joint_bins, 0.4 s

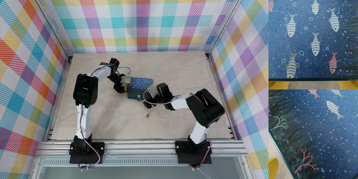R joints 32 101 37 19 -13 -12, 325 -70 33, 49 55 -68, 74 -67 -1, 92. L joints -16 129 96 -50 33 78, 402 86 41, -7 -55 -83, -99 12 1, 62. Camera -165 9 966, 51 2 -86, -1 -100 -3

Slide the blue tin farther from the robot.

128 128 128 127 128 128 249 128 128 129 128 128 128 166
